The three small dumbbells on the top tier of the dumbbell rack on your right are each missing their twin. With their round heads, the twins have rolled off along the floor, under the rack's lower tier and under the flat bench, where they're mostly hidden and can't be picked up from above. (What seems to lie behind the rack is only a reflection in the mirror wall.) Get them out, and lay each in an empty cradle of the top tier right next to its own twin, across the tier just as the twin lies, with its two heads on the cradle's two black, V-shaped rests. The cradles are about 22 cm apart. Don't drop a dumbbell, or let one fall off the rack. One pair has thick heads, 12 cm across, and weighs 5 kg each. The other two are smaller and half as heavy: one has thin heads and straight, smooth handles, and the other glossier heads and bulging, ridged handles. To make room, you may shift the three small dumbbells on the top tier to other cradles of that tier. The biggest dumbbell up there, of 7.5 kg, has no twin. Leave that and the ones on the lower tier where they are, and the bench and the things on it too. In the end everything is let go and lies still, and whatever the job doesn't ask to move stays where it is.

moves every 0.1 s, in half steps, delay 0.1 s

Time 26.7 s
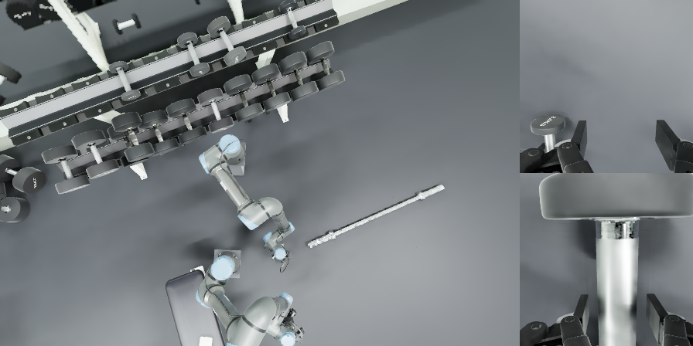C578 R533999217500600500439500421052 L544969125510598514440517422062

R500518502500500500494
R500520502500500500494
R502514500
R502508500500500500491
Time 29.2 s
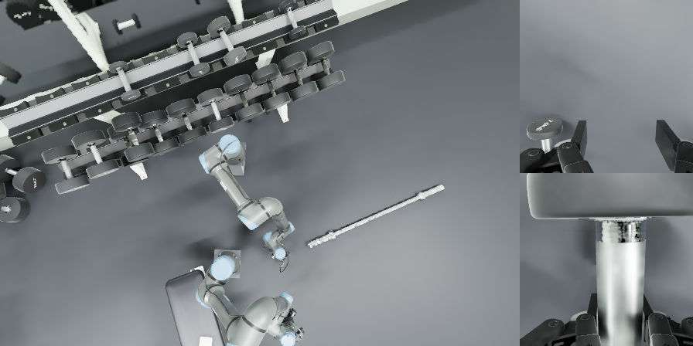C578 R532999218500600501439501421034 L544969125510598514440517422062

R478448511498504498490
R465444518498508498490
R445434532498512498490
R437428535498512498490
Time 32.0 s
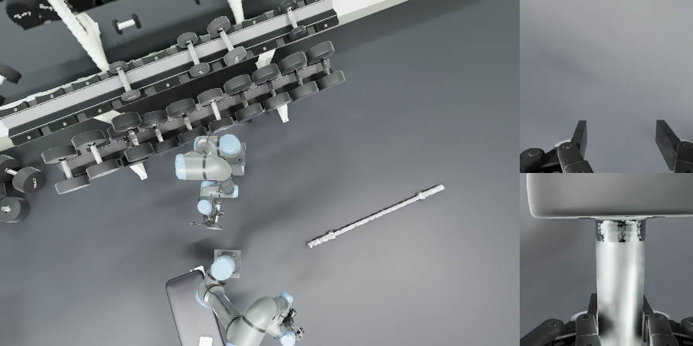C578 R423965283509599491401510513034 L544969125510598514440517422062

R404432554496530496490
R404430554496530496490
R406430554496528498490
R406430556496528498490
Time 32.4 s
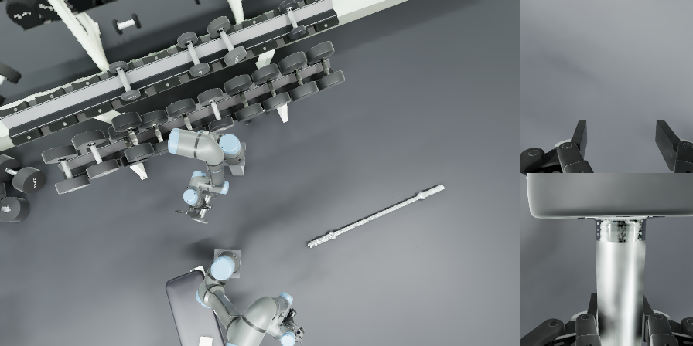C578 R405953294510599488406513532034 L544969125510598514440517422062

R404430554496528498490
R404430554494528498490
R406430554494528498490
R406430556494528500490
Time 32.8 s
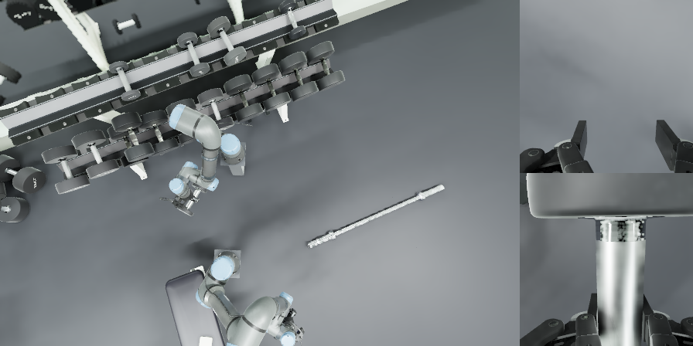C578 R388941305508598484413515547034 L544969125510598514440517422062

R404428558496528500490
R406428558496528500490
R409428560494530498490
R409428560494530500490
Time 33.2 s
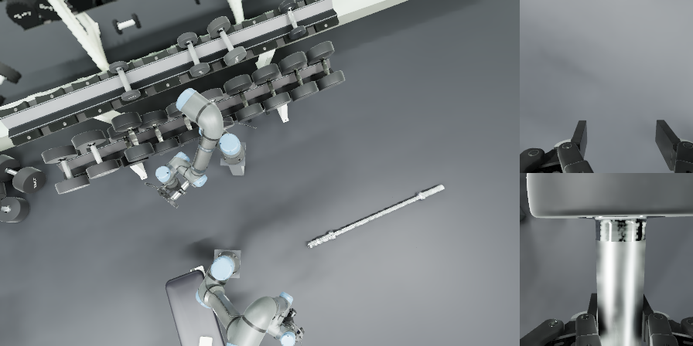C578 R371928316506598481424517562034 L544969125510598514440517422062

R409428562494530500490
R409428562494530500490
R409430564494532500490
R409428564494532500490
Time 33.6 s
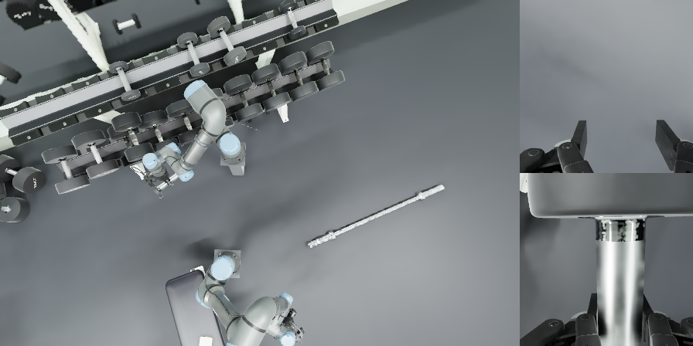C578 R355916328502597477437519576034 L544969125510598514440517422062

R411428566494532502490
R411426568494532502490
R415430570494534502490
R413428570494534502490
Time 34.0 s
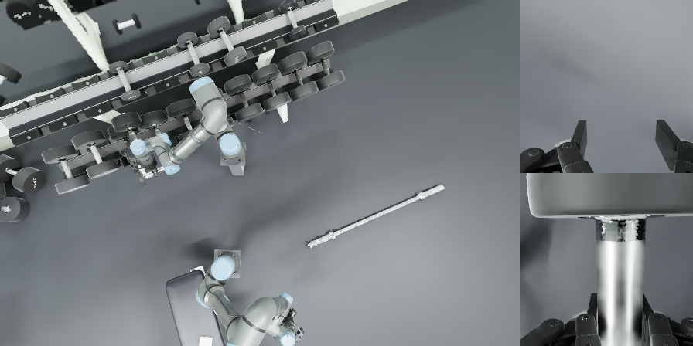C578 R339903341496597474454521586034 L544969125510598514440517422062

R415432572494536500490
R413430572494536502490
R415430576494536502490
R417430576496536504490
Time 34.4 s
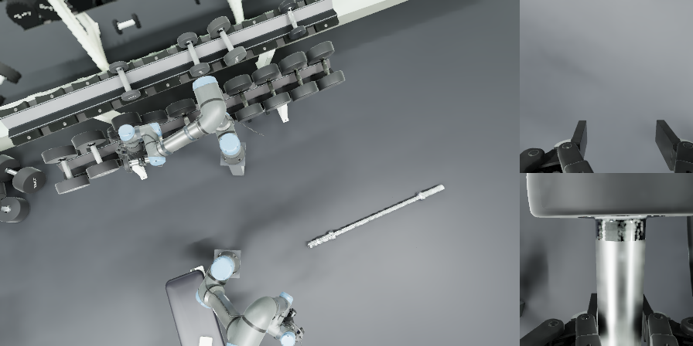C578 R324891355490596473475524594034 L544969125510598514440517422062

R417428576496536502490
R417430576496538504490
R417428580494538504490
R419430580494538504490
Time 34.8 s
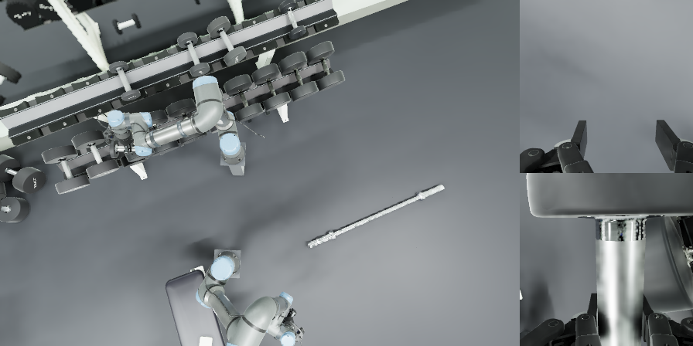C578 R309879369482595474497526597034 L544969125510598514440517422062

R419428582496538504490
R419430580496540504490
R421430582496540506490
R421430582496540506490
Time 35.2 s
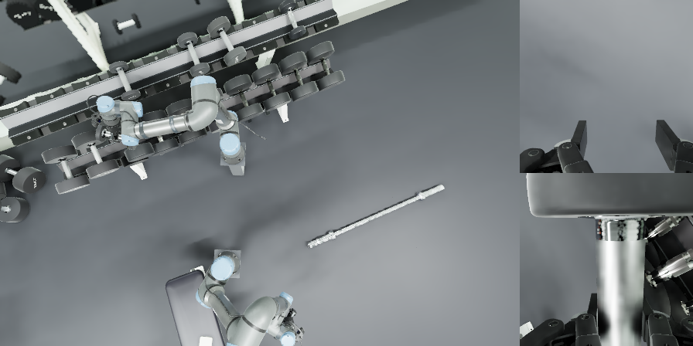C578 R295867384474594477521528594034 L544969125510598514440517422062

R424428583496540506490
R422428586498542506490
R424428587498542506490
R424428585498542506490
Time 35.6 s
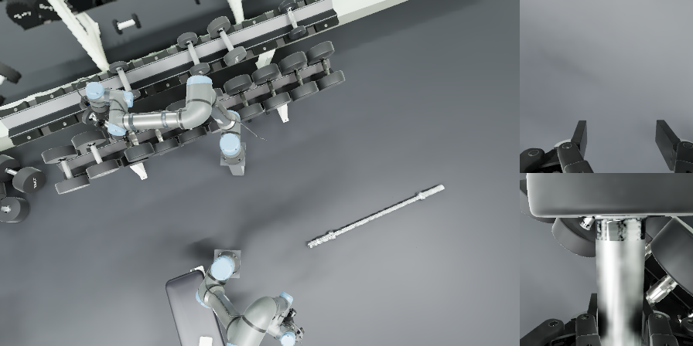C578 R281855400466593484543530585034 L544969125510598514440517422062

R426428587498542506490
R428428587498542508490
R428428587500542508490
R428426589500542508490
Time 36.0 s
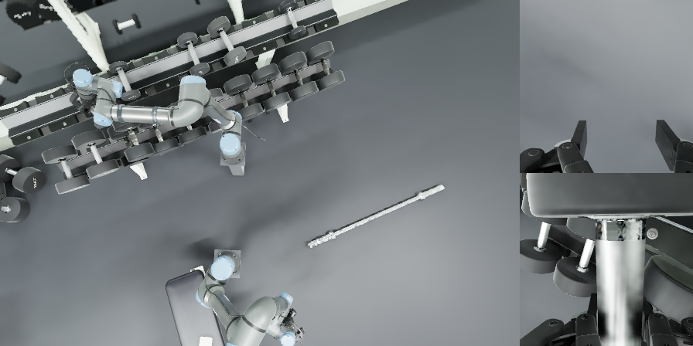C578 R268843416460591494563533570034 L544969125510598514440517422062

R434432583500540506490
R441436579500538506490
R453448560500530504490
R458454552500526506490
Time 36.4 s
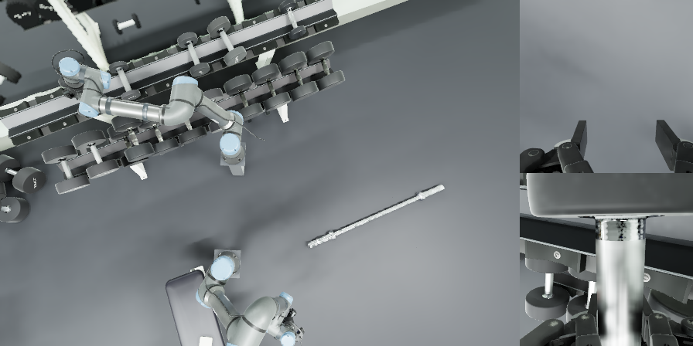C578 R257832430457590504577535553034 L544969125510598514440517422062

R472466537500518504490
R477474529502514504490
R489482515502506502490
R494490506
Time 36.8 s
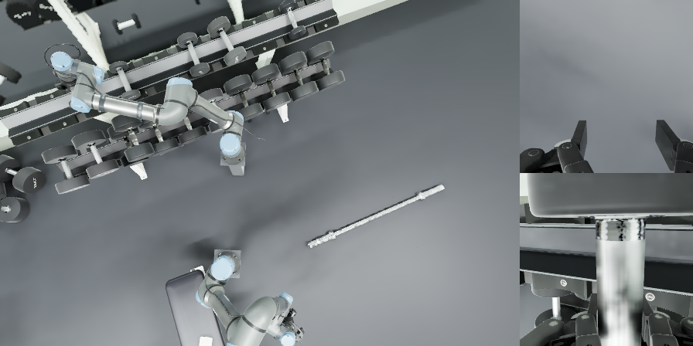C578 R253828436456590509581535546034 L544969125510598514440517422062

R498492500
R498492500
R498492500
R498492500
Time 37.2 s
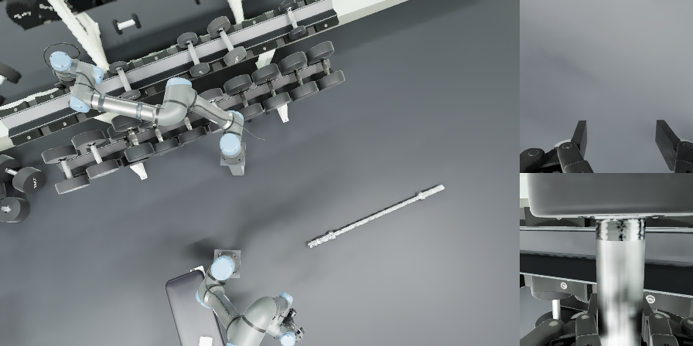C578 R253828436457590509581535546034 L544969125510598514440517422062

R498492500
R498492500
R498504502
R496514506
R496526508
R498520510500502500490
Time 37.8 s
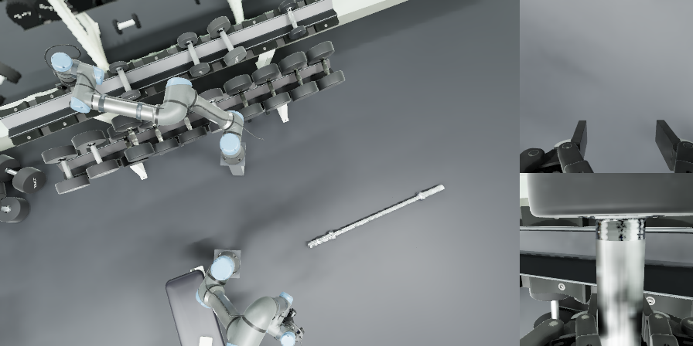C578 R252832437457590509581535546034 L544969125510598514440517422062

R500522508
R498520508
R498518506
R498512506
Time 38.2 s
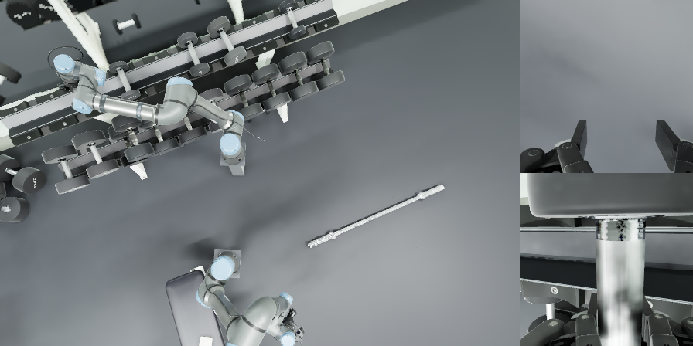C578 R252837438458590509582534546034 L544969125510598514440517422062

R498514506502500500490
R498522508
R496520510
R496530508
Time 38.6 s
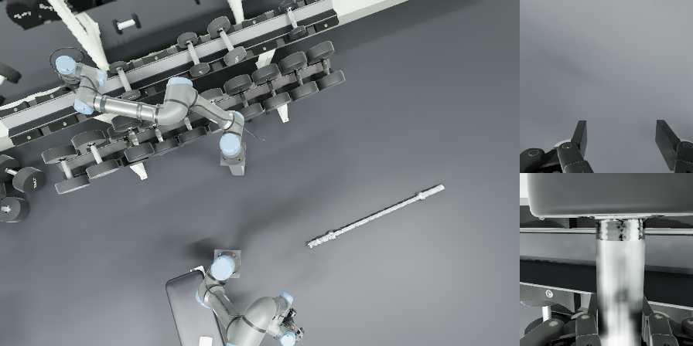C578 R252841439458590510582533546034 L544969125510598514440517422062

R496526510502500500490
R498520506
R496514506
R496522506
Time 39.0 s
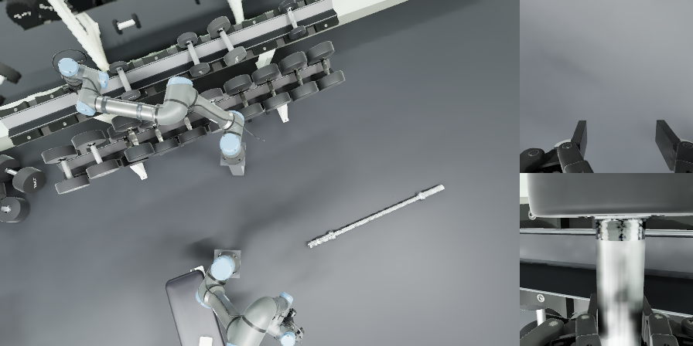C578 R251845441459591510583532546034 L544969125510598514440517422062

R496530508500502498490
R496530510
R494530510
R494526510
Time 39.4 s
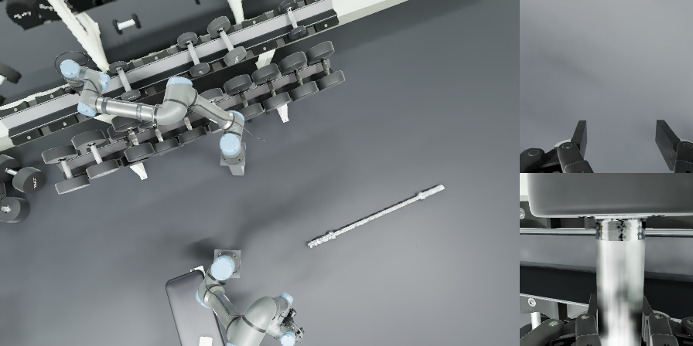C578 R251851442460591510583531545034 L544969125510598514440517422062

R496520506
R498520504
R496522506
R496528508
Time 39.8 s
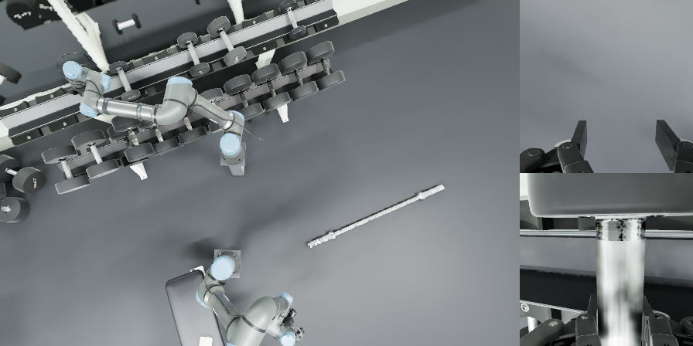C578 R250856443460591510583531545034 L544969125510598514440517422062

R494528510
R496518506
R496518506
R496520504
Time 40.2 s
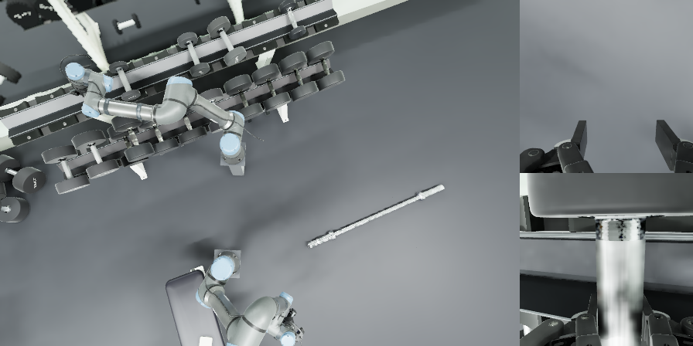C578 R250860445460591511583531545034 L544969125510598514440517422062

R496530508
R494530508
R496518506
R496514504
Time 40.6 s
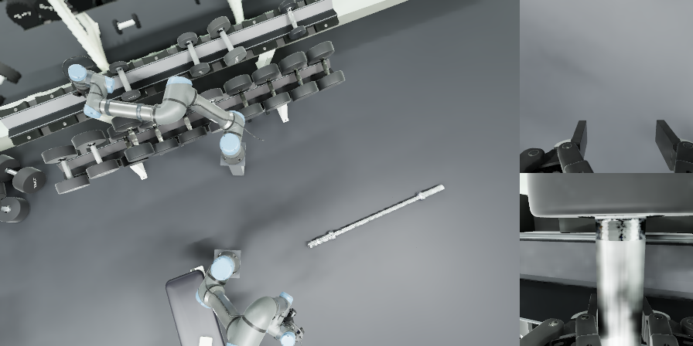C578 R249866446460591511583531545034 L544969125510598514440517422062

R496514504
R496518506
R496516504
R498506502502500500529
